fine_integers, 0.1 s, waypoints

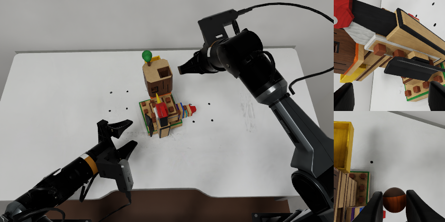R 408 -91 315, 57 18 -80, 34 -94 3, 19. L 245 107 210, 69 -61 -38, -54 -8 -84, 65. Camera -1 4 850, 44 0 -90, -2 -100 -1
40756,-9146,31530,-28634,-5144,-9536,1864,24495,10681,21045,-14524,19579,-15953,6472

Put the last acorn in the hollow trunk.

40024,-4732,33236,-28357,-5230,-9928,1410,24532,10650,21145,-14505,19670,-16053,6480
